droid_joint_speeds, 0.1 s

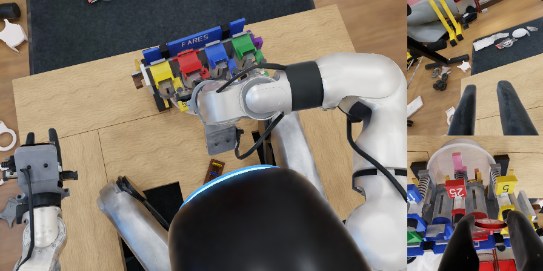R joints -94 -48 71 -14 -33 -3 74, 310 -34 396, 45 5 -89, 8 99 9, 29. L joints 8 87 5 -21 -57 1 16, 329 244 425, 96 -10 -26, -20 -90 -39, 20. Camera 118 34 942, 21 -9 -97, -38 -92 0

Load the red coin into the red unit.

[-0.03, 0.01, 0.07, 0.02, -0.16, -0.02, 0.01, 1.00, 0.00, 0.00, 0.00, 0.00, 0.00, 0.00, 0.00, 0.75]
